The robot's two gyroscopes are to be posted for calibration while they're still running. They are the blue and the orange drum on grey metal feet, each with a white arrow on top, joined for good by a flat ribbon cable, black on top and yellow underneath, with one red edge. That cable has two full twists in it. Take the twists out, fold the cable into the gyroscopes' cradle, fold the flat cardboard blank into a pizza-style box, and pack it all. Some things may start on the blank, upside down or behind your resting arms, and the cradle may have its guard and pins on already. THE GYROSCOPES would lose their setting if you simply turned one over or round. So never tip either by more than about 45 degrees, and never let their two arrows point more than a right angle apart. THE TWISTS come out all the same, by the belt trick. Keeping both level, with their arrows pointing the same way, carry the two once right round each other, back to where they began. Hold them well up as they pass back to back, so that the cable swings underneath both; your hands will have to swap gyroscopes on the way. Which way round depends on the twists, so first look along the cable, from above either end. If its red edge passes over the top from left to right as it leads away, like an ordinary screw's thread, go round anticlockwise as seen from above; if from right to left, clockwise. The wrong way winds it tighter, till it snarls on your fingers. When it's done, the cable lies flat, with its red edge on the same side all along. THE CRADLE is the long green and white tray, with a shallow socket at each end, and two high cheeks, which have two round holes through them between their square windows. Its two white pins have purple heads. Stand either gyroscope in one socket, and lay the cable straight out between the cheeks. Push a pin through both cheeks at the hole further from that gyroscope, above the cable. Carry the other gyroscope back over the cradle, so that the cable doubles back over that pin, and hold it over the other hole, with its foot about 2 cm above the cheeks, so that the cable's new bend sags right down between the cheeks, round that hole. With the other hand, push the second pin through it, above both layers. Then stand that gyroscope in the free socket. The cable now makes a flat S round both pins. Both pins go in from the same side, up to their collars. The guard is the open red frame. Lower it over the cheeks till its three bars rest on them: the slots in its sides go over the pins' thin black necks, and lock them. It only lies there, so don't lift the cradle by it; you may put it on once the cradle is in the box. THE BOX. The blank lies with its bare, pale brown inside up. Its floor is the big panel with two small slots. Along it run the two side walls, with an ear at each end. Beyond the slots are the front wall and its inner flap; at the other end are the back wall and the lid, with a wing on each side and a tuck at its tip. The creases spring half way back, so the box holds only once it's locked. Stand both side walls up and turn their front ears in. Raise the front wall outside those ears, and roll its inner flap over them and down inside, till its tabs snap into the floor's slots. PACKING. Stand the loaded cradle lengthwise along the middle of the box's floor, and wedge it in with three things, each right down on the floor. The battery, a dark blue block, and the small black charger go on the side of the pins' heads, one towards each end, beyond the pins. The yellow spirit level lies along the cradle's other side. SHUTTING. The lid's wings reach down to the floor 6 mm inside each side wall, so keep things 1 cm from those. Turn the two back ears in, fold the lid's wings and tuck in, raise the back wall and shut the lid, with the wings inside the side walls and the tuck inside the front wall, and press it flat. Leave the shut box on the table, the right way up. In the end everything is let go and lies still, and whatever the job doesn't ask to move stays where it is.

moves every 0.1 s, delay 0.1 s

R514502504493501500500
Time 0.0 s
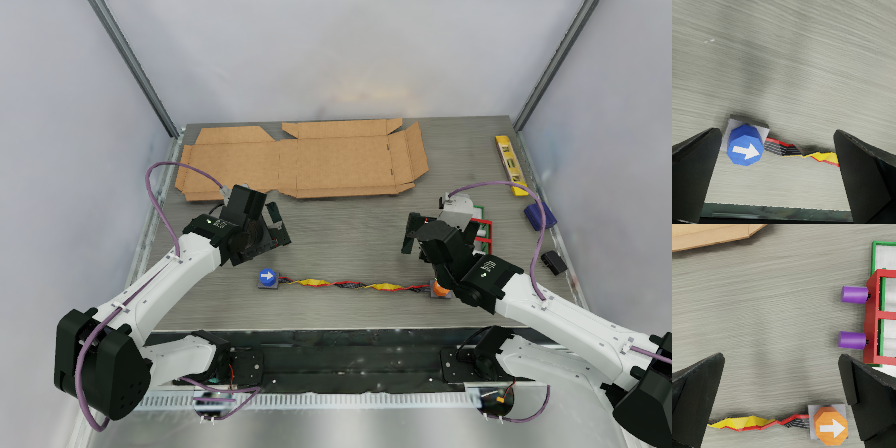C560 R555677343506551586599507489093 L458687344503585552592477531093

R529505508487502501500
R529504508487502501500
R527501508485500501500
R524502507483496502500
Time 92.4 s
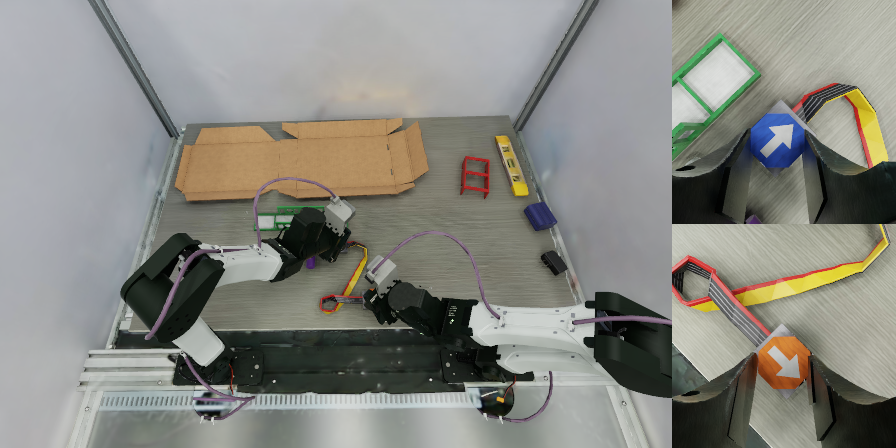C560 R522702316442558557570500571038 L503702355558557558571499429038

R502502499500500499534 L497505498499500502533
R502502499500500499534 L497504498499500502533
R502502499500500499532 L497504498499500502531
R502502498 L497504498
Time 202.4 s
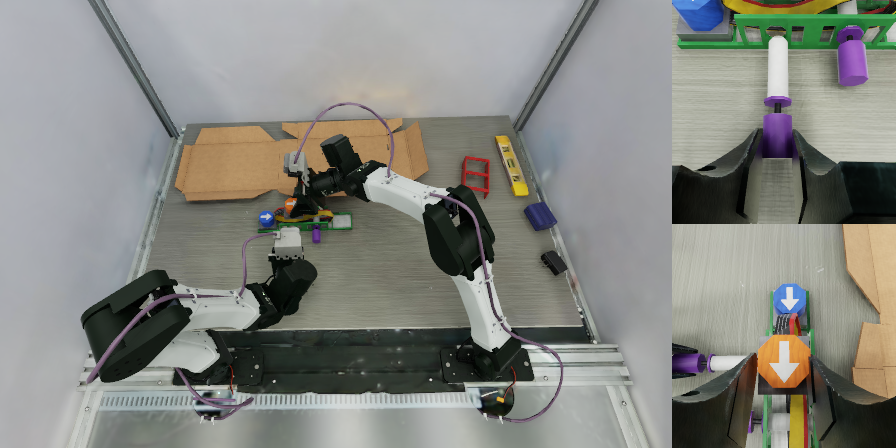C560 R471686371410543495497504600038 L471702344496541591600501503021

R500503500
hold
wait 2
L501500501
L501500502
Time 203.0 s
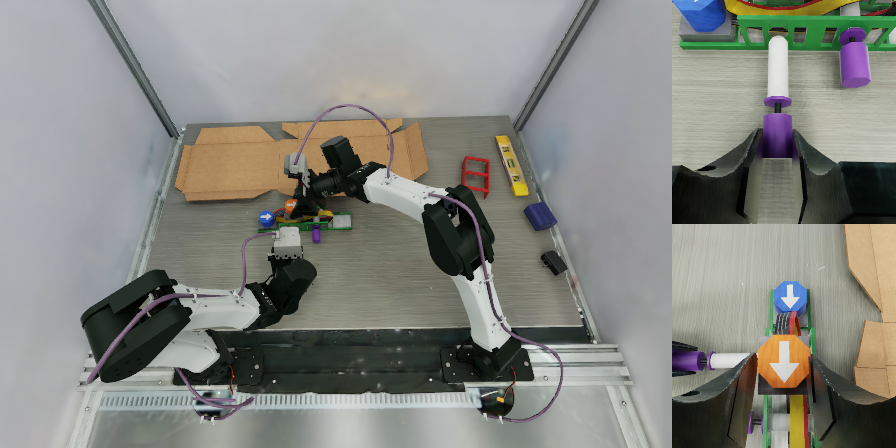C560 R471687371410543495497505600038 L471702344496541591600501504021

L500500503
L501500504
L501500504
L502500504
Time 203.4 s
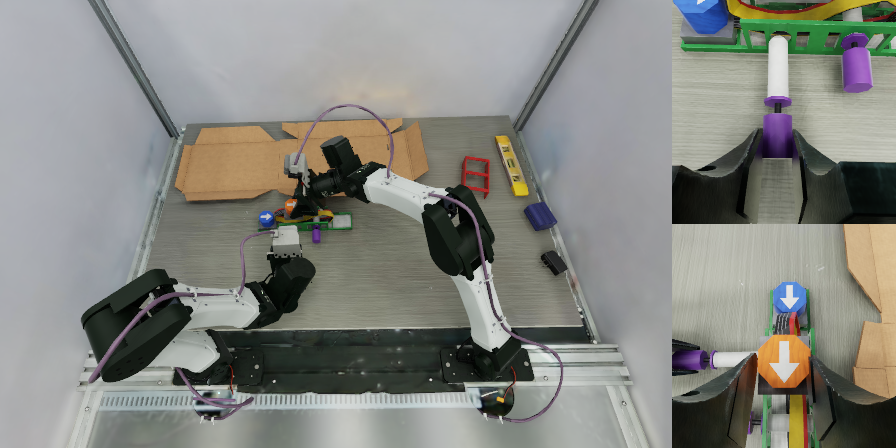C560 R471687371410543495497504600038 L470702345495541591600500505021

L502500504
L502499505
L502499508
L501499510
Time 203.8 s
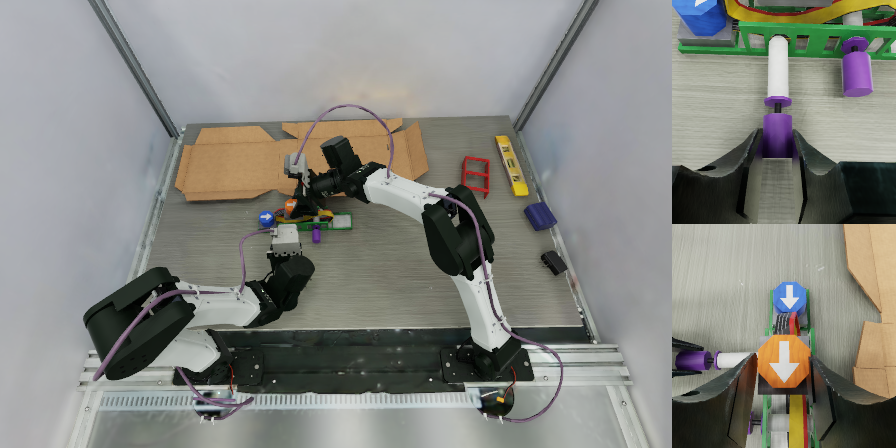C560 R471687371410543495497504600038 L471702347496541591600498505021

L500500511
L500500510
L500500508500502503490
L500500508500502503490
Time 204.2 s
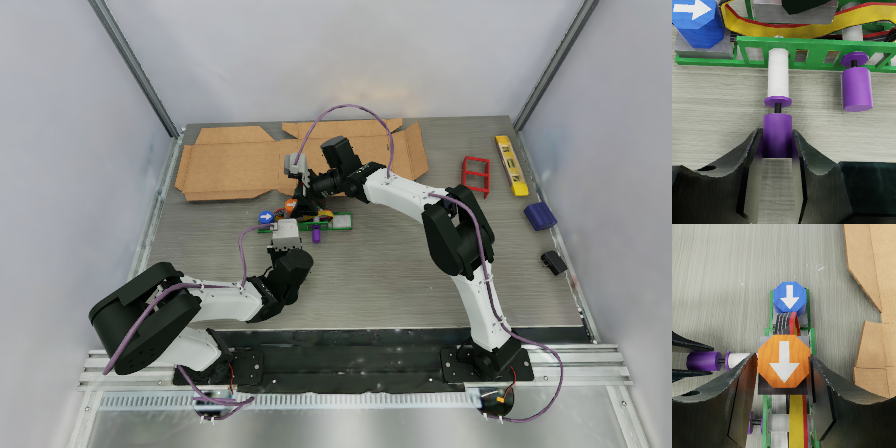C560 R471687371410543495497504600038 L470702350496541591600498505021

L500500509
L500500508
L500500506
L501500502
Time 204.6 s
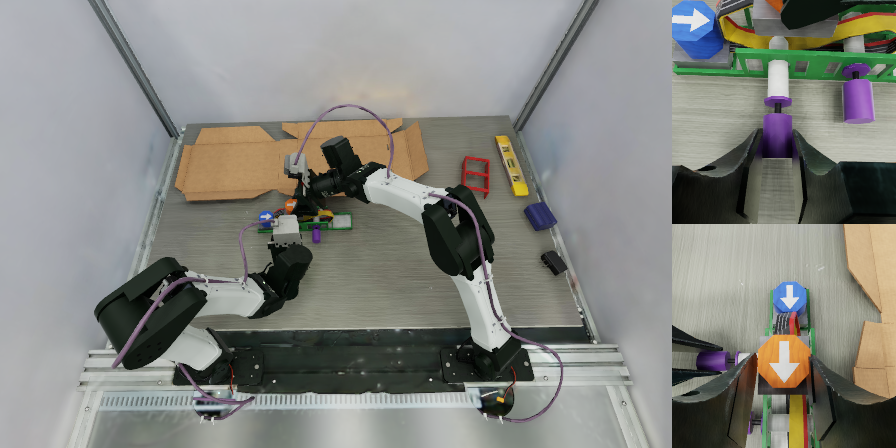C560 R471687371410543495497504600038 L470702353496541591600499505021

L501500501
hold
hold
L500499504
L500499508
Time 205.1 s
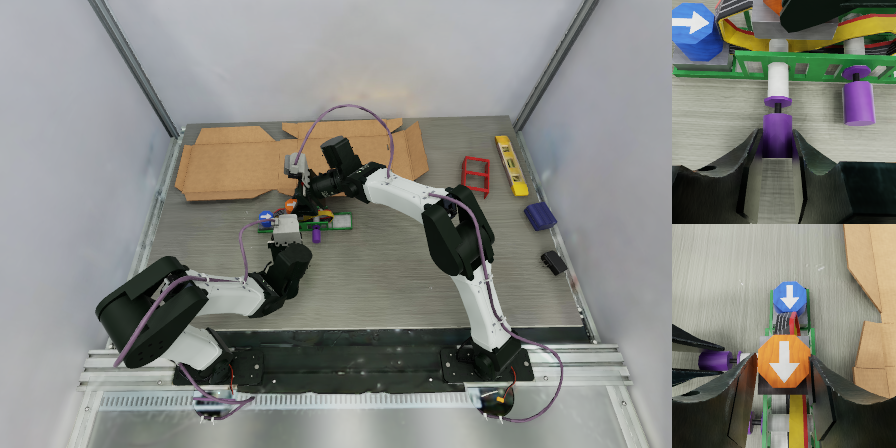C560 R471687371410543495497504600038 L470702353496541591600499505021

L500499511
L500500512
L500499508
L500499506
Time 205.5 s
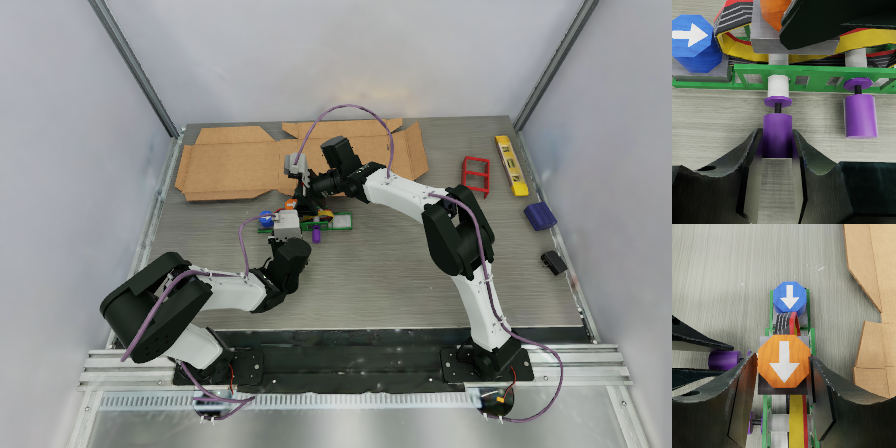C560 R471687371410543495497504600038 L470702356496541591600499505021

L500499504
L500499506
L501499506
L501500507
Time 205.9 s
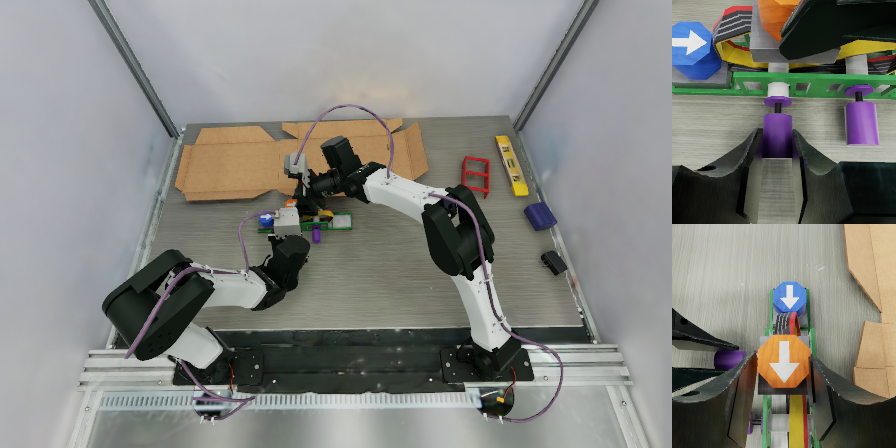C560 R471687371410543495497504600038 L470702358496542591600500505021

L501500506
L500499506
L500499506
L500499504
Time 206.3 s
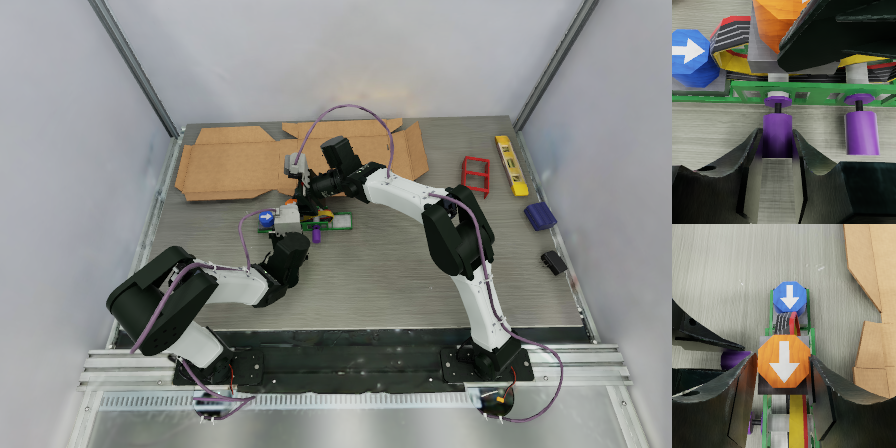C560 R471687371410543495497504600038 L470702359496541591600500504021

L500500503
L500500502
L500500502
L500500502
L500500502
L500500502
hold
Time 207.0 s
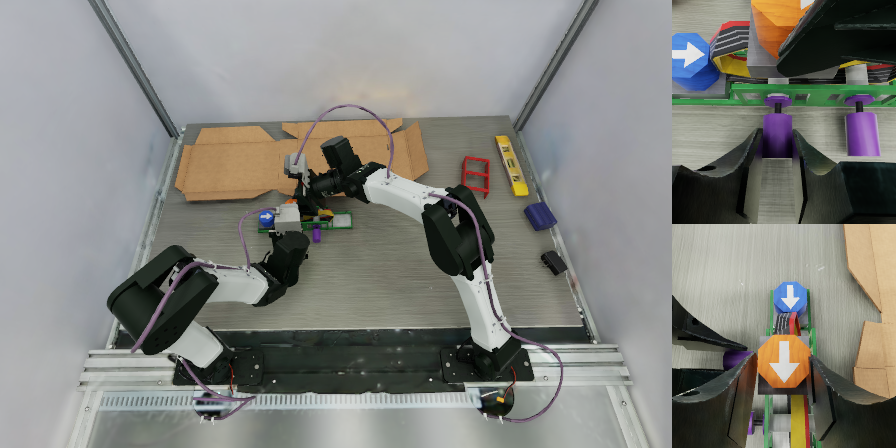C560 R471687371410543495497504600038 L470702360496541591600500504021

hold
hold
hold
hold
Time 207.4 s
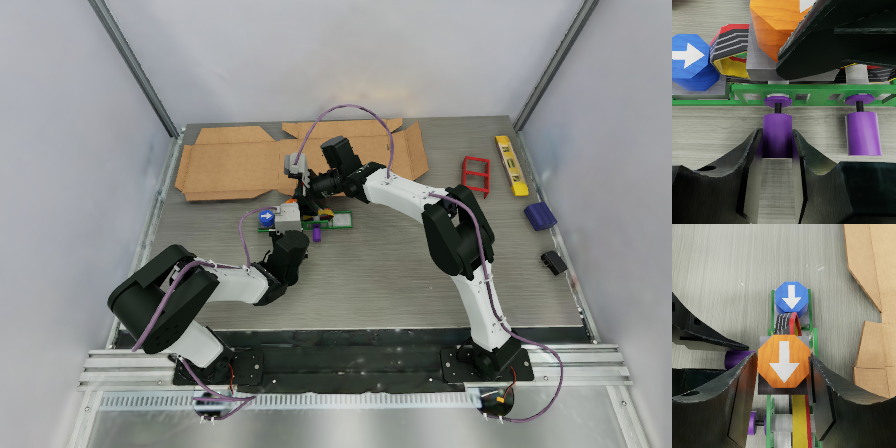C560 R471687371410543495497504600038 L470702360496541591600501504022

R512499502
R523497504
R534495505
R539486508
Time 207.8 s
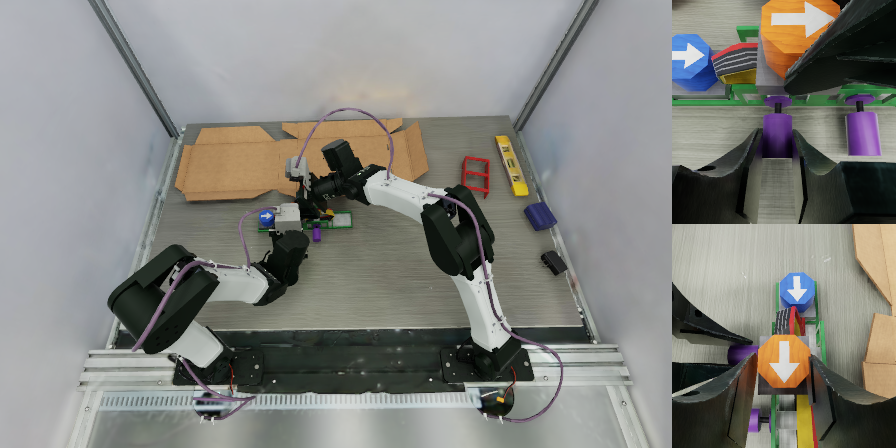C560 R473691369411545493496508600038 L470702360496541591600501504022

R544477512504501502490
R546475511505501501490
R544476508505499502490
R542478505504498502490
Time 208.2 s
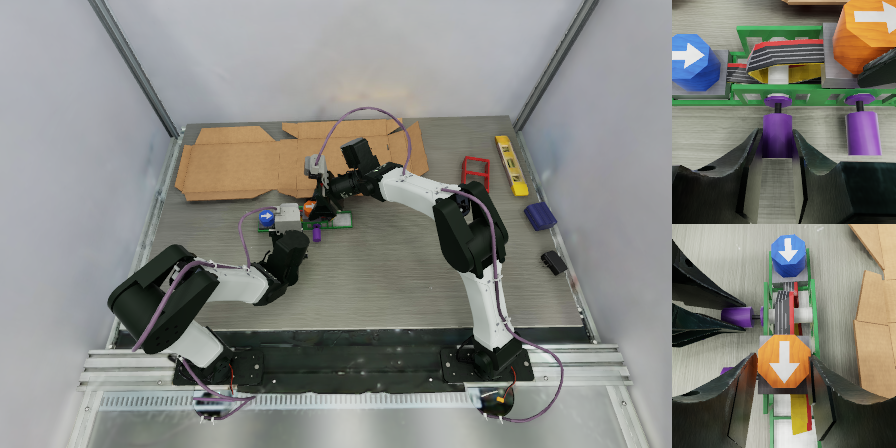C560 R485691373411545495499508600038 L470702360496541591600501504022

R541481502504498502490
R541484500504498502490
R531481499504498503490
R528485499505498500490
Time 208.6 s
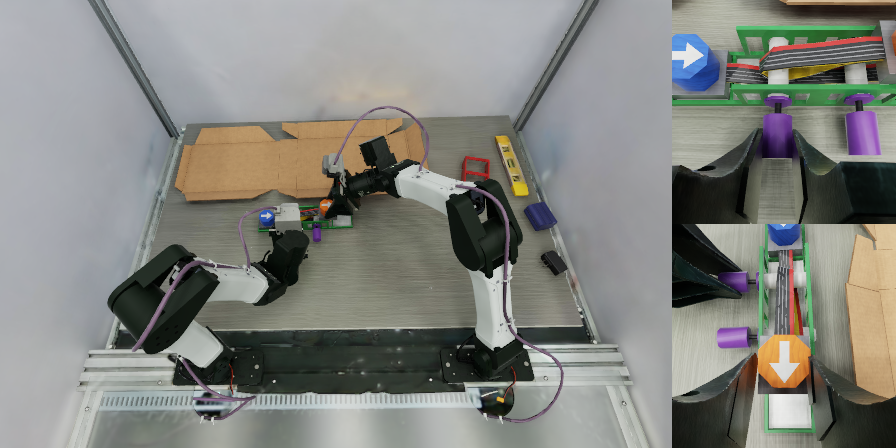C560 R495692374411545495498506600038 L471702360498541591600500502022

R526489499506499498490 L497500499
R522489499506500498490 L497500499
R517493498509500495490 L497500499
R513497498511501492490 L497500499
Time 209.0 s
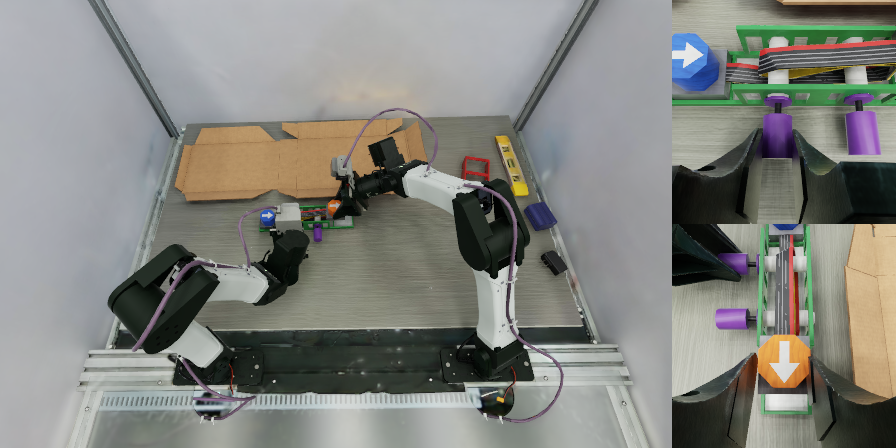C560 R499693374412546496497503600038 L471702360498542591600500502022

R509498498512501491490 L498500499
R508497500513502491490 L497500499
R506496501513502491490 L497500499
R506497503513502491490 L498500499
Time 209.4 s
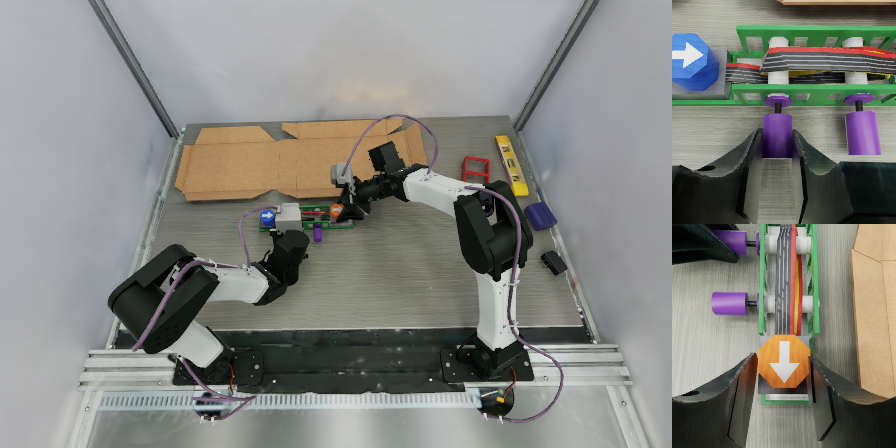C560 R500696372415553499497496600038 L471702360498542591600500502022

R505499504513502491490 L498500499
R505501504512502491490 L497500499
R506501504510502492490 L497500499
R507501504508502494490 L498500499
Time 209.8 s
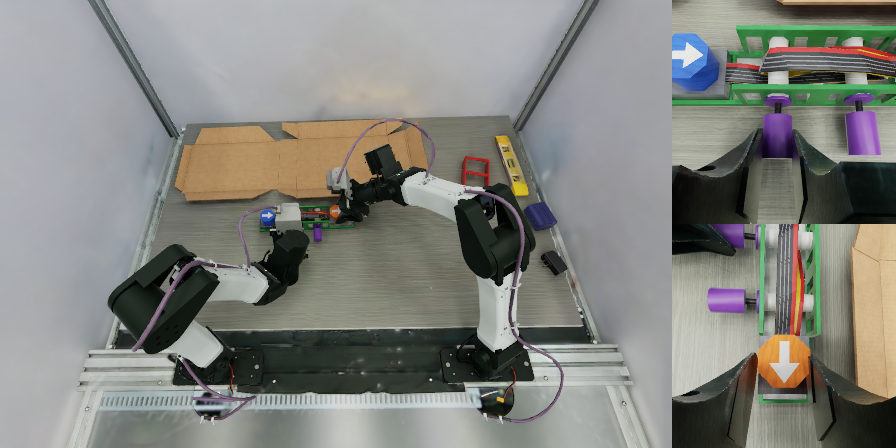C560 R500696372418556503496489599038 L471702360498542591600500502022

R507501504507502495490 L498500499
R507500504506502495490 L497500499
R507500504505502495490 L497500499
R507500504505502495490 L497500499
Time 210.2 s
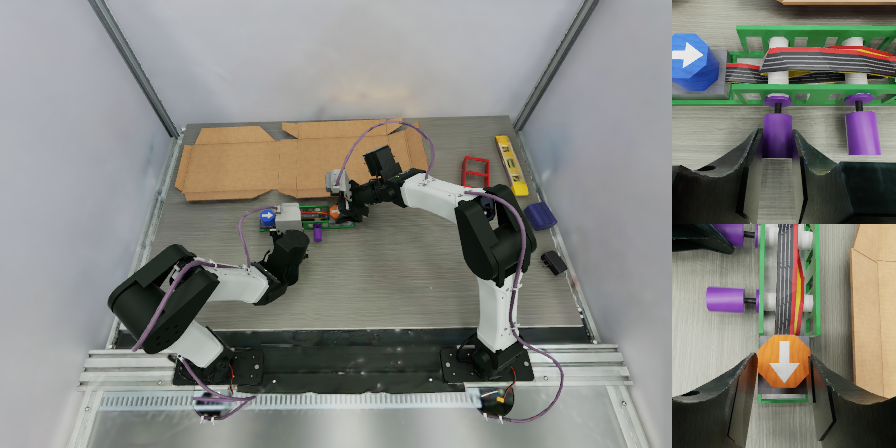C560 R500696372418557504496487599038 L471702360498542591600500502022

R507500504504502495490 L498500499
R507500504504502495490 L498500499
R507500504504502495490 L498500499
R507500504504502495490 L497500499
R507500504504502495490 L497500499
R507500503504502496490 L498500499
R506500503503502496490 L497500499
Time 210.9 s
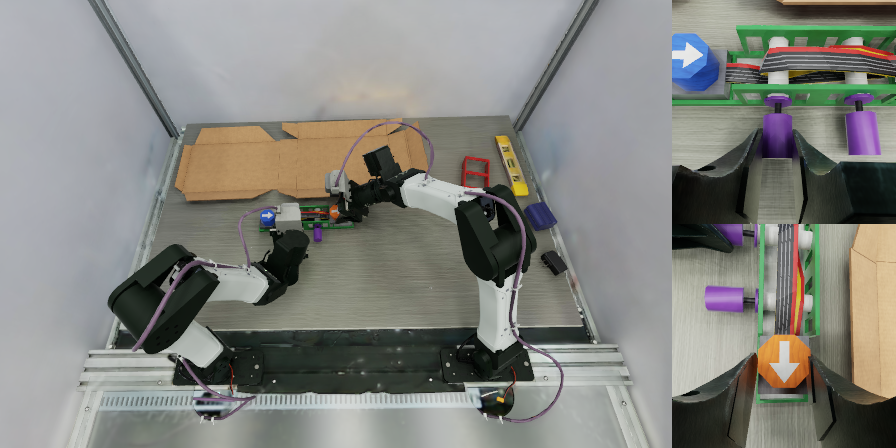C560 R500696372419558505495484599038 L471702360498542591600500502022

R507500503501502497490 L497500499
R507500503500502498490 L498500499
R507500503 L498500499
R506500502 L497500499
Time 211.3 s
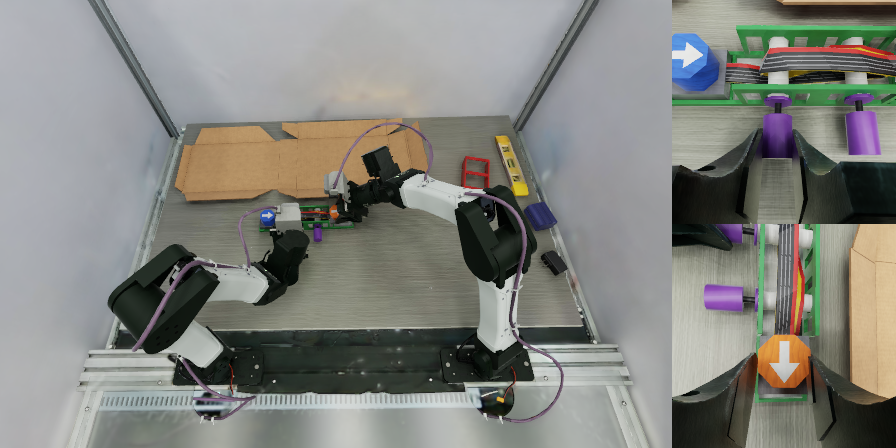C560 R500696372419559506495483598038 L471702360498542591600500502022

R506500502 L497500499
R506500502 L498500499
R506500503500503498490 L498500499
R506500502500503498490 L498500499
R506500502 L498500499
R505500502 L497500499
R505500501 L497500499
R504500501 L498500499
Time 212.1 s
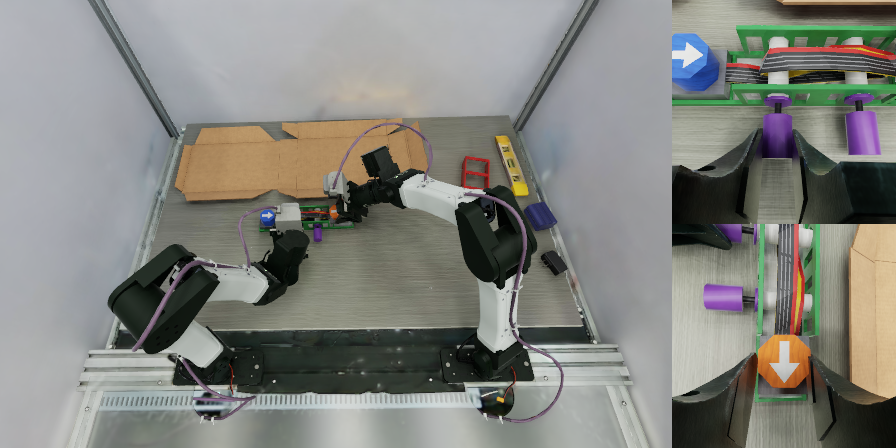C560 R500696372420559506495483598038 L471702360498542591600500502022

R505500501 L498500500
R506498502 L498500500
R507495502499502498490 L497500500
R508494503500503497490 L498500499
R509494503500503497490 L498500499
R509495503499503497490 L497500499
R511497503499502498490 L498500499
R512498503499502498490 L498500499
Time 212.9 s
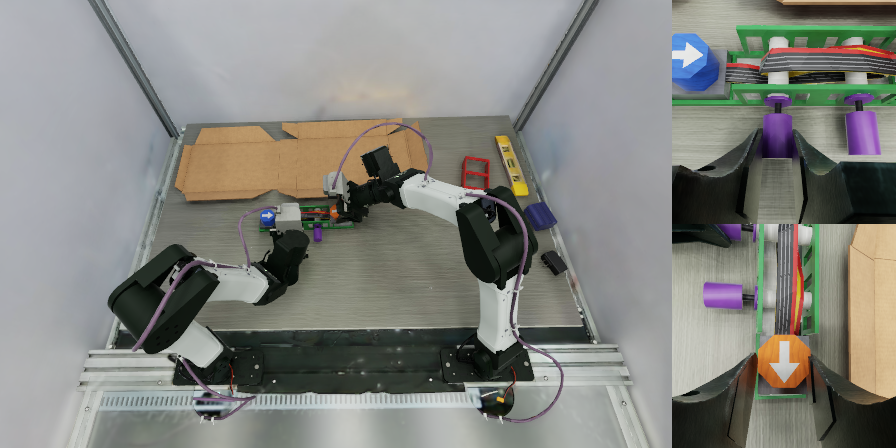C560 R500696372420560507495482598038 L471702360498542591600500502022

R513500503499502498490 L497500499
R513500503498503498490 L497500500
R513500503498503498490 L497500499
R513500503498503498490 L498500499
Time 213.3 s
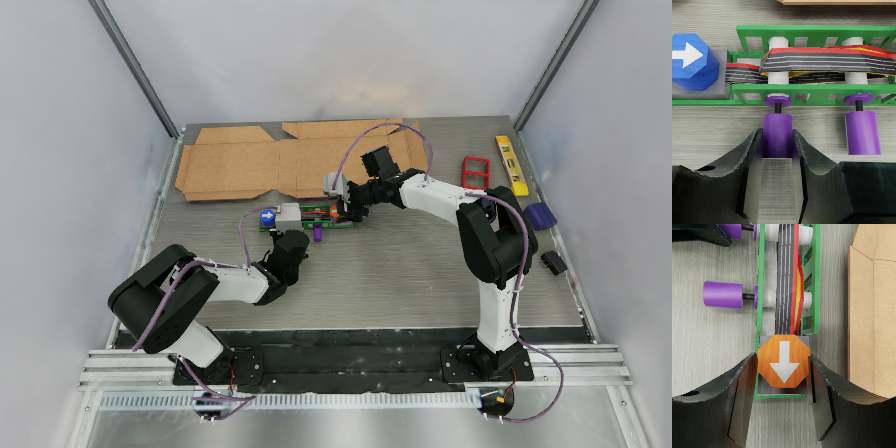C560 R500696372420560507495481598038 L471702360498542591600500502022

R513500503498503498490 L498500499
R513500503498503498490 L497500500
R513500503498503498490 L497500499
R513500503498503498490 L498500499
R512500503498503498490 L498500499
R511501502498503499490 L497500499
R508501501498502499490 L497500500
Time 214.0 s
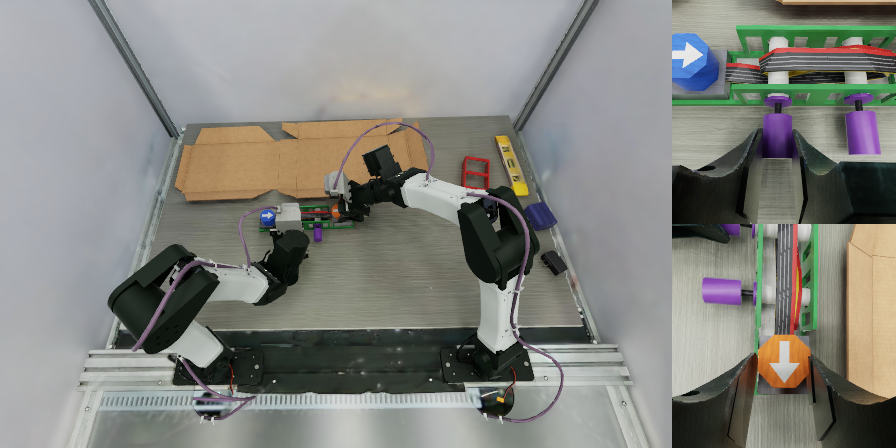C560 R501696372421561507495482598038 L471702360498542591600500502022

R507501501 L497500500
R507501501 L497500500
R507501501 L497500500
R507501501 L497500500
R506501501 L497500500
R506501501 L496500500
R506501501 L496500500
R506501501 L497500500
R506501501 L497500500
R506501501 L496500500
R506501501 L496500500
R506501501 L496500500
R506501501 L497500500
R506501501 L496500500
R506501501 L497500500
R506496502496502501490 L497500500
R507491503493501504490 L497500500
R508487503491501506490 L496500500
R507483504490500508490 L496500500
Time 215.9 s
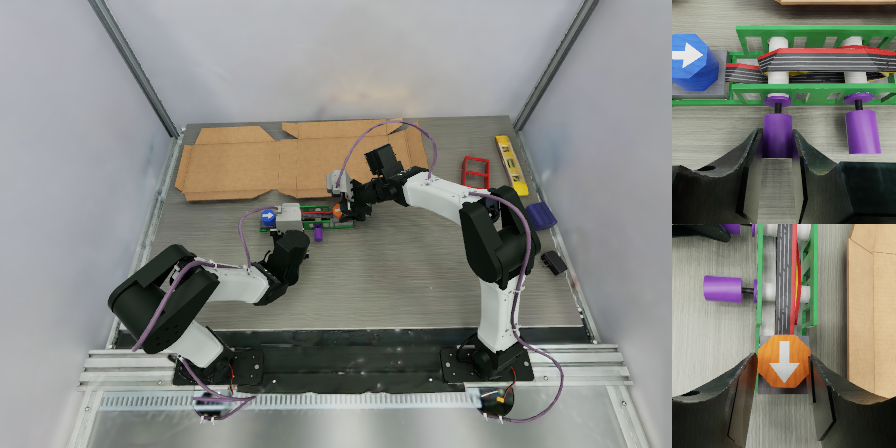C560 R504695373420560506496485599038 L471702360498542591600500502022

R503480505490500509490 L496500500
R494475503491498512490 L496500500
R488474500492497513490 L496500500
R486475500492496514490 L497500500
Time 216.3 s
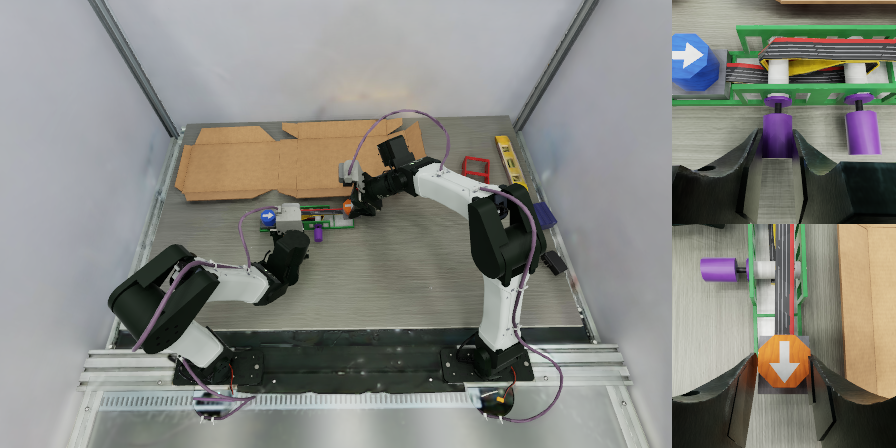C560 R509692374419559504500494600038 L471702360498542591600500502022

R486475500493496514490 L497500500
R486474501493495514490 L497500500
R487476501494496514490 L497500500
R488477501494496514490 L497500500
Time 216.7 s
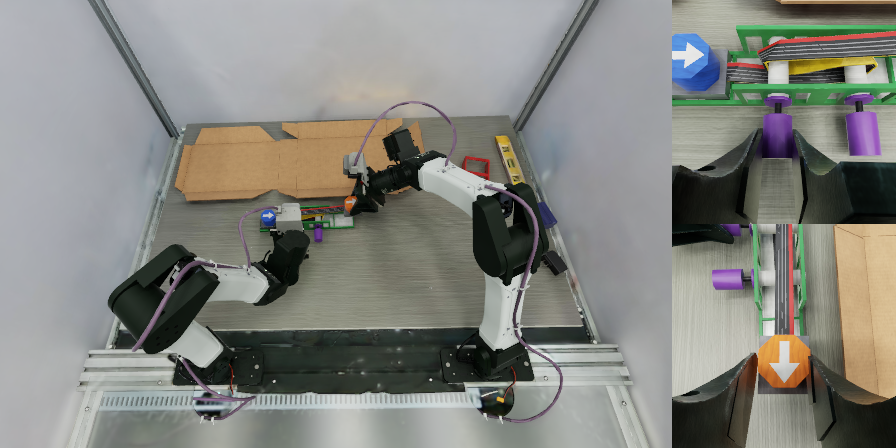C560 R510688374416555501500500600038 L471702360498542591600500502022

R488482501495496512490 L497500500
R487484501496496511490 L497500500
R487486502497496510490 L497500500
R487489501498496509490 L497500500
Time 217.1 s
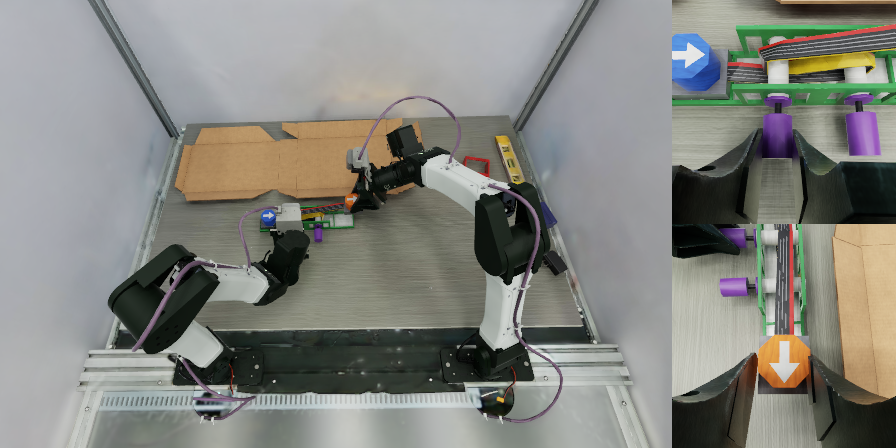C560 R510686374415552499500502600038 L471702360498542591600500502022

R487490501498496508490 L497500500
R487490502498496508490 L497500500
R487490502498496508490 L497500500
R487491501498496508490 L497500500
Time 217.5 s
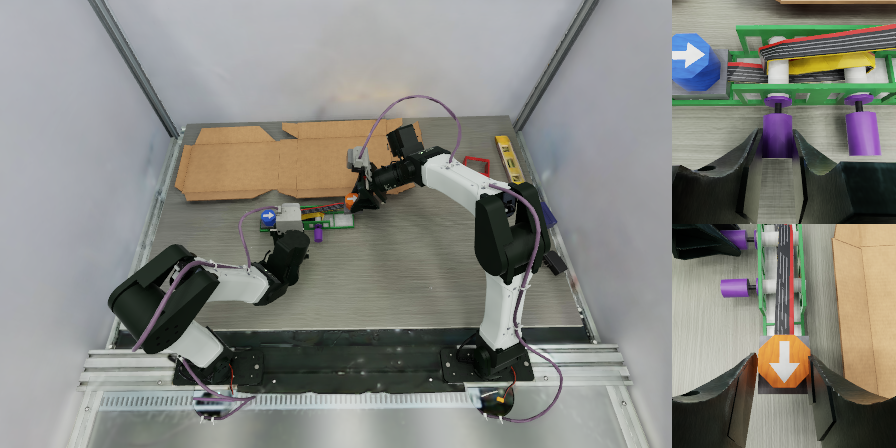C560 R510685374414552499500502600038 L471702360498542591600500502022

R487492501498496508490 L497500500
R487492501498496508490 L497500500
R487492501498496508490 L497500500
R487492501498496508490 L497500500
R487492501498496508490 L497500500
R487492501498496508490 L497500500
R487492501498496508490 L498500500
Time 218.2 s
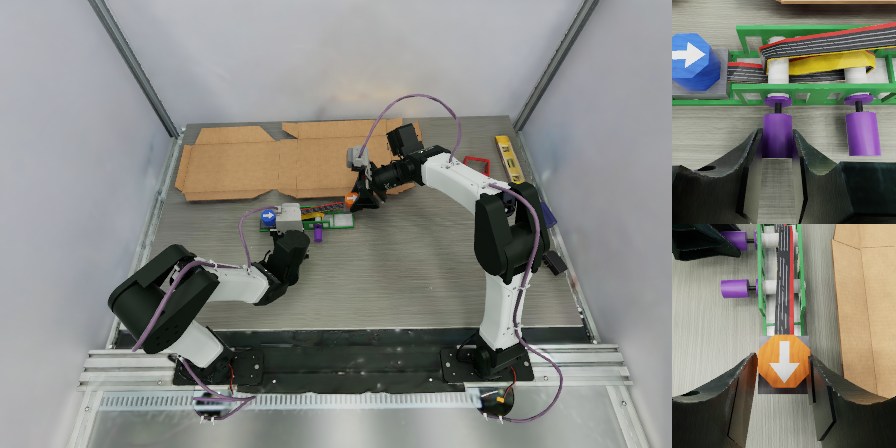C560 R509685375414551498500503600038 L471702360497542591600500503022

R489493499499497507490
R491493499500497506490
R492492498501497506490
R493493498501497505490
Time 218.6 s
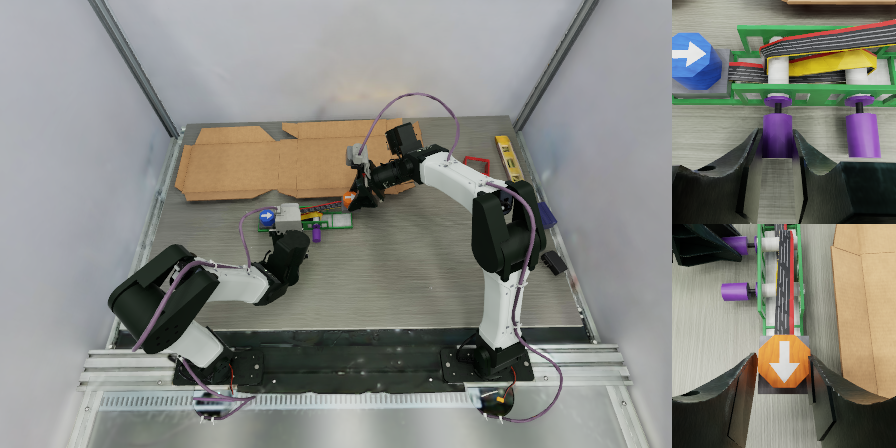C560 R509685375413549497500505600038 L470702360496541591600501504022

R493493498501497505490
R493494498501497505490
R493494498501497505490
R491500497504498502490
R488505497508498499490
R486511496511498496490
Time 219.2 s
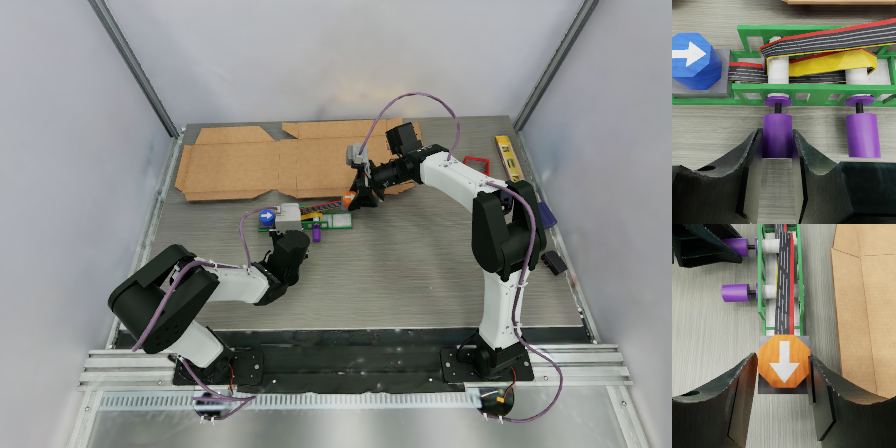C560 R508685375413549498500504600038 L470702360496541591600501504022

R484516494513498493490
R483516494515498492490
R482513494517497492490
R484506496515497495490
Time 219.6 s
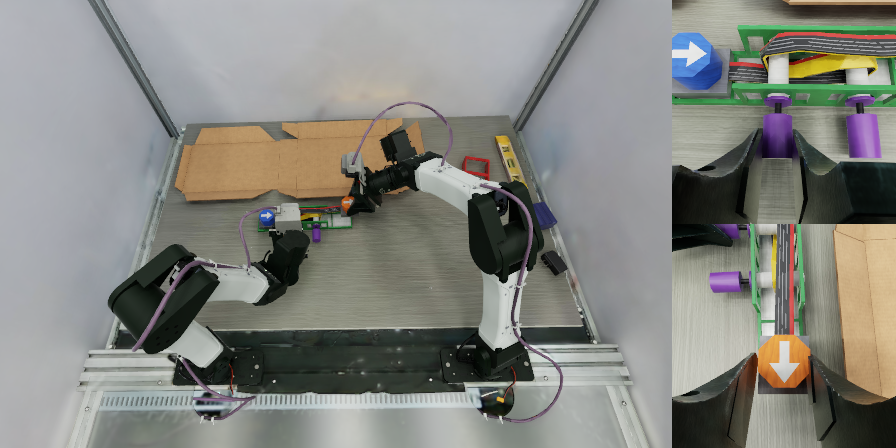C560 R507692374417556501501499600038 L470702360496541591600501504022

R486502499515497496490 L502500500
R487499500514497498490 L502500500
R488497500513497499490 L502500500
R488498498512497499490 L502500500
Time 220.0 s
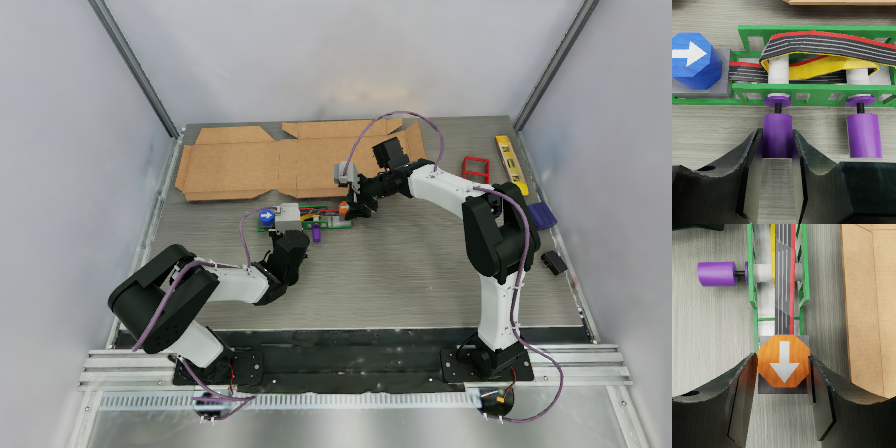C560 R506696374420560505501493600038 L470702360496541591600501504022

R488498497511497499490 L502500500
R488496497511497500490 L502500500
R488497497510497500490 L502500500
R488498498510497500490 L502500499
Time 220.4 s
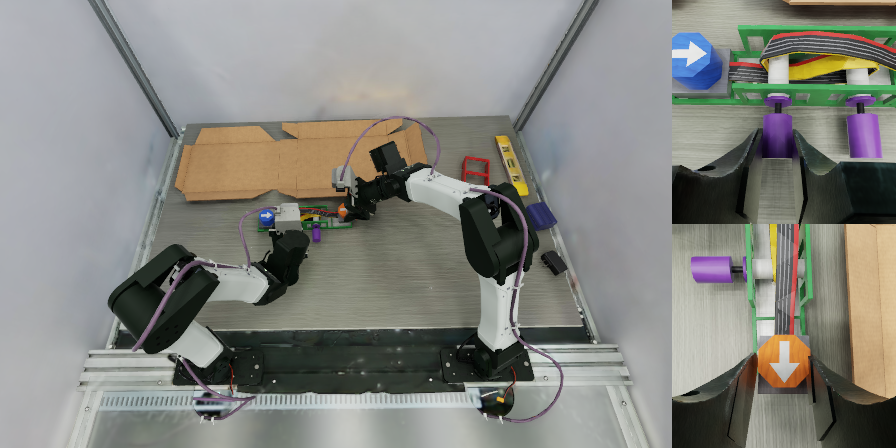C560 R506698374422562506501491600038 L470702360496541591600501504022

R489497498510497500490 L502500500
R489496498510496500490 L502500500
R490495497509496501490 L502500499
R490494497508496501490 L502500499
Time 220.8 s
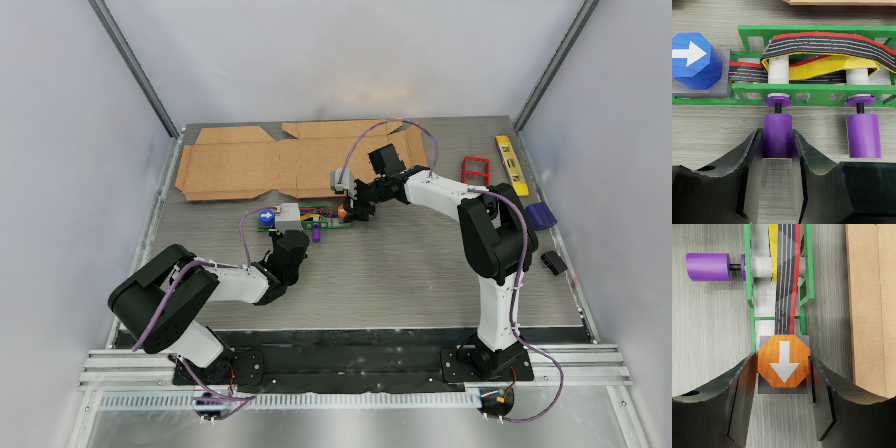C560 R505699374422563508501489599038 L470702360496541591600501504022

R490493497508496501490 L502500499
R490493497508497501490 L502500499
R490493497507497501490 L502500499
R490493497507497501490 L503500499
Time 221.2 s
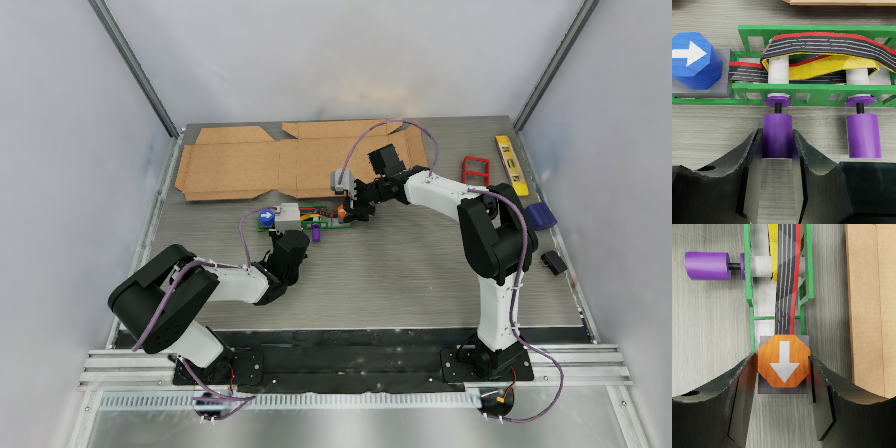C560 R505699374422563508501488599038 L470702360496541591600501504022

R490493496507497501490 L502500499
R490493496507497501490 L502500499
R490493496507497501490 L502500499
R490493496507497501490 L502500499
R490493496507497501490 L502500499
R491491497507497501490 L502500499
R493489499506497502490 L502500500
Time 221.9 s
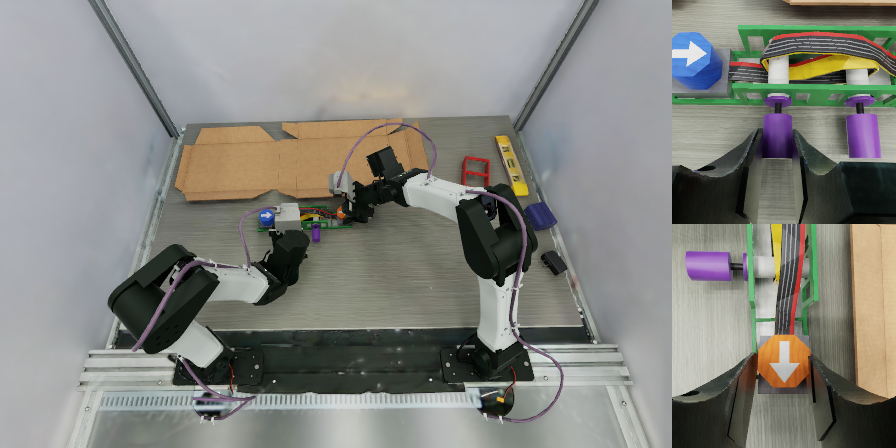C560 R504700373423563508499486599038 L470702360496541591600501504022

R495490501504498502490 L502500500
R497491503503499502490 L502500500
R498492502503499502490 L502500499
R498492502503499501490 L502500500
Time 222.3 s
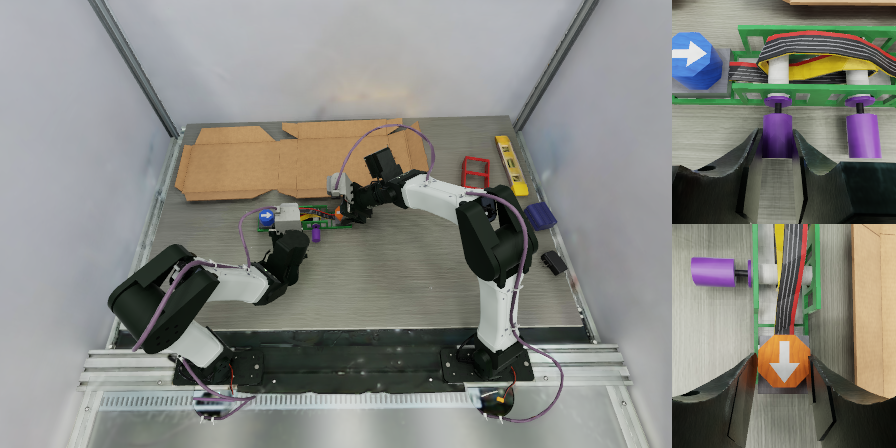C560 R503699373423563509498484599038 L470702360496541591600501504022

R498492502502499501490 L502500500
R498493502 L502500500
R498492501 L502500500
R498492501 L502500500
R498493501 L502500500
R498492501 L502500499
R498492501 L502500500
R498492501
R498492501 L502500500
R497494501
R496495501
R495496500501498501490
R495497500
R495498500
R494499500500498501490
R494500499
R493501499
R493501499
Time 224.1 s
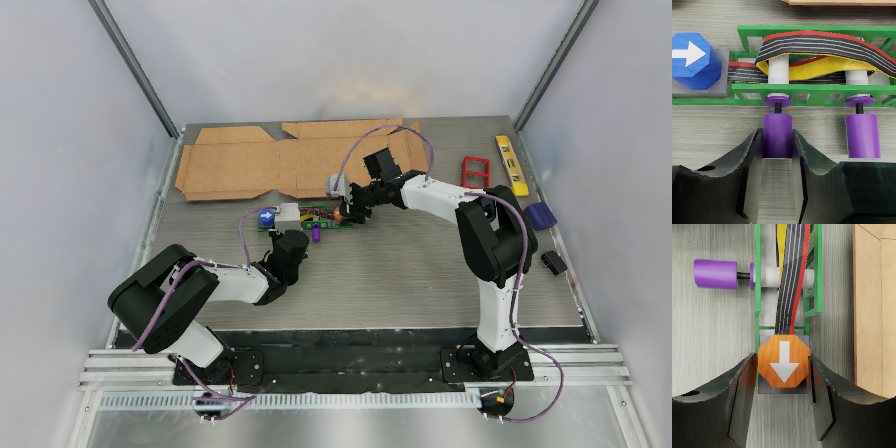C560 R503699372422563508497483599038 L470702360496541591600501504022

R493502499
R493503499
R493503499
R494503500
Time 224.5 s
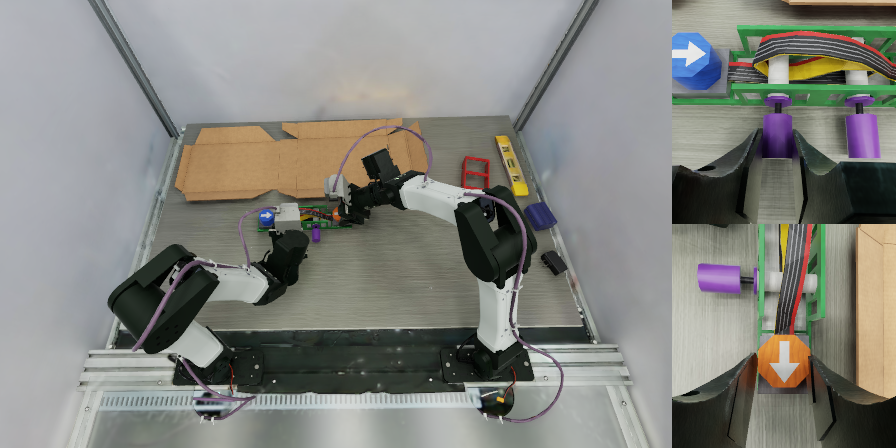C560 R502699372422562508496483598038 L470702360496541591600501504022

R495504500
R497504500
R497504501
R497504500
R497504501
R497504501
R497504501
R497504501
R497504500
R497504501
R498504501
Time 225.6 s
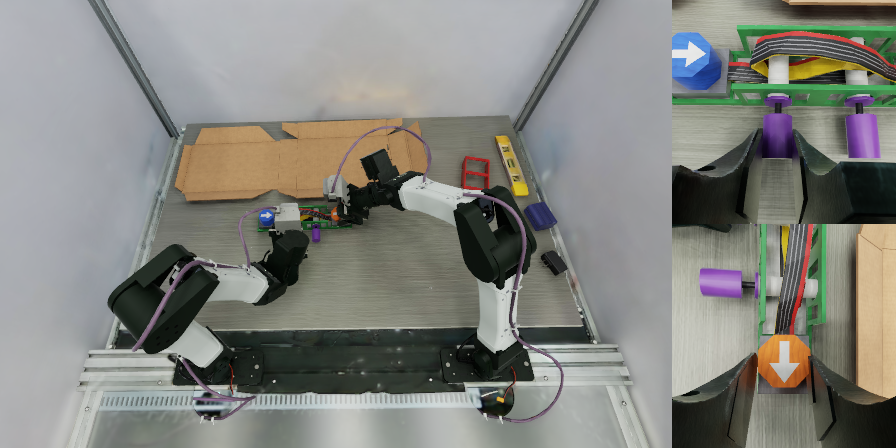C560 R501699372422562508496482598038 L470702360496541591600501504022

R498505501
R499504501
R499505501
R499505501
R499505501
R499505501
R499505501
R499505501
R499505500
R499505500
R499504500
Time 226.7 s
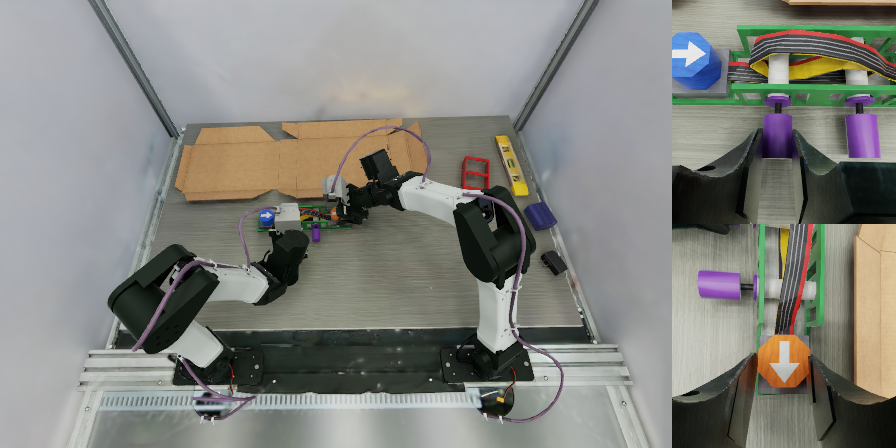C560 R500699372422562508496482598038 L470702360496541591600501504022

R499503499
R499502500
R499502500
R499502499
R499502500498500500514
R499502500
R499502500
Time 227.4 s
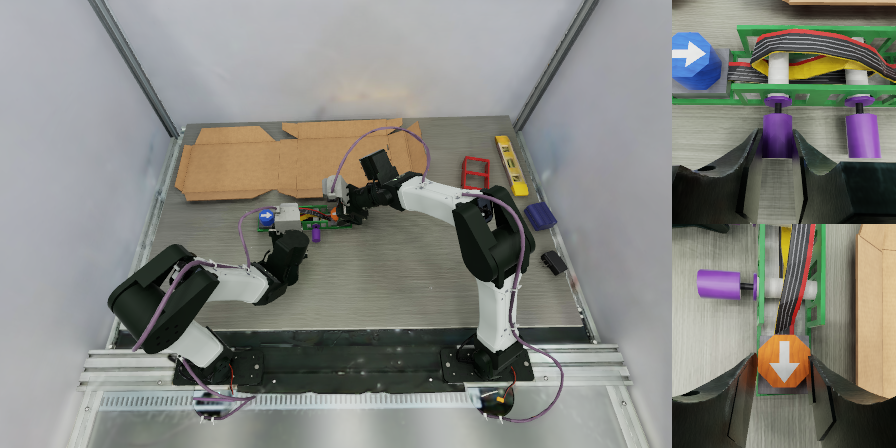C560 R500698373421561509496481598049 L470702360496541591600501504022

R501505497497500500490
R503509494496500499489
R503510493496500498492
R504510494496500498500
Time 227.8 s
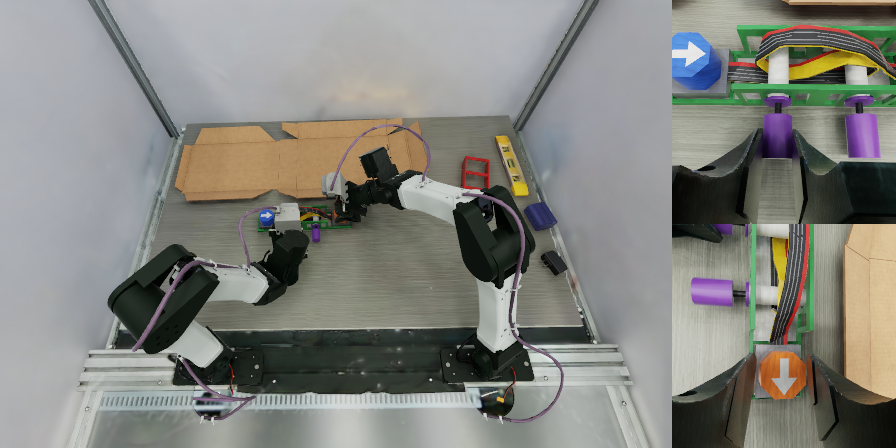C560 R499697374421560509496480598040 L470702360496541591600501504022

R504510494496500498500
R504510494496500498500
R504510494496500498539
R504510494496500498539
R504510494496500498527
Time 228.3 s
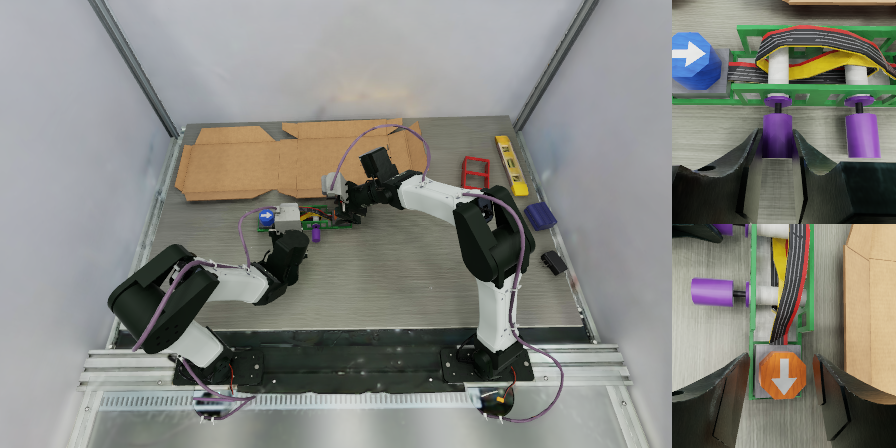C560 R499697374421560509496480598078 L470702360496541591600501504022

R504509494496500498500
R504508494496500498500
R503506495497500498500
R503505495
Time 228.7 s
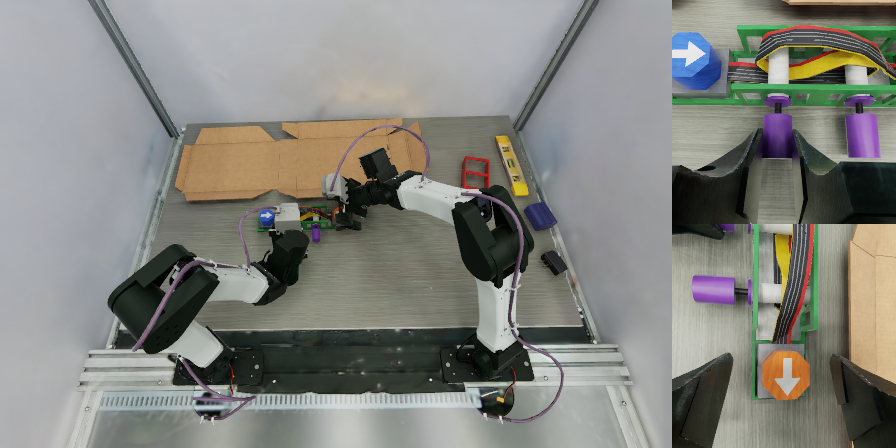C560 R500698373421561508496481598079 L470702360496541591600501504022

R502504496
R502504496
R502504496
R502504497
R502504496
R502504497
R502504496
R502504496
R502504497
R502504497
R502504497
R502503497
R502503497
R502503497
R502502497
